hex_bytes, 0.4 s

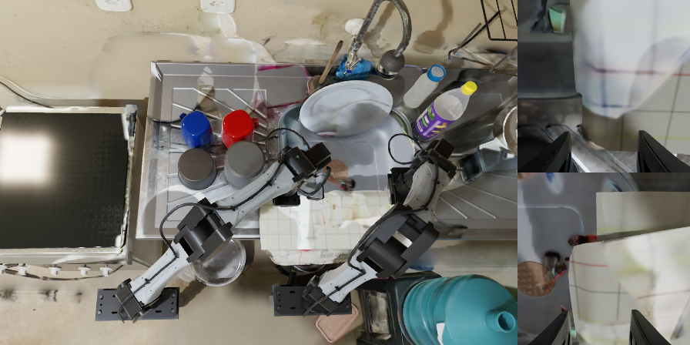R 450 1084 284, -1 100 0, 2 0 -100, 39. L 141 1085 280, -1 100 0, 2 0 -100, 43. Camera 1148, 7 95 30, 100 -7 0

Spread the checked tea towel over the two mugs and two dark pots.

7FD8018668008057FE98C8127FC85680980E802930
